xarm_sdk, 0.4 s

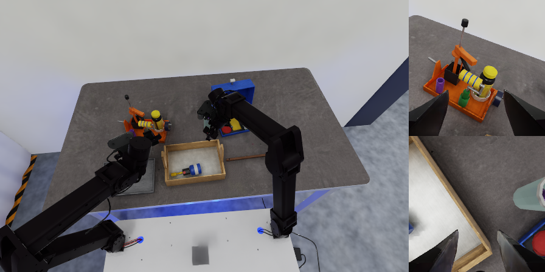R 392 -77 122, 16 32 -93, 85 -52 -3, 42. L 320 192 238, 92 14 -37, 25 -93 27, 57. Camera -127 -16 881, 55 -4 -83, -8 -100 -1
right.set_servo_cartesian([392.4, -76.9, 122.4, -178.1, -21.2, 57.9])
right.set_gripper_position(407)
left.set_servo_cartesian([320.3, 191.5, 238.0, 143.5, -62.7, 48.3])
left.set_gripper_position(553)

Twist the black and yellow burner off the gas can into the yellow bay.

right.set_servo_cartesian([361.5, -31.0, 115.1, -175.4, -20.2, 69.2])
right.set_gripper_position(409)
left.set_servo_cartesian([269.0, 177.1, 254.5, 129.4, -67.9, 52.8])
left.set_gripper_position(642)
